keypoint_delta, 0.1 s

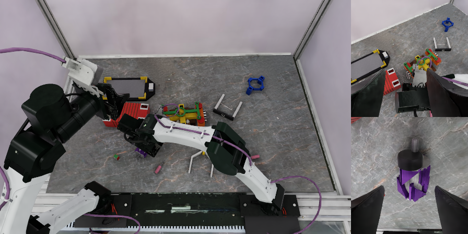R -157 900 392, -13 92 36, 83 30 -47, 70. L -171 517 385, 50 17 85, 86 0 -51, 55. Camera 956, -3 86 50, 100 3 0

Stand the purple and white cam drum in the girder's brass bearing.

R499520511515507497507498496 L500500500504499497496499502
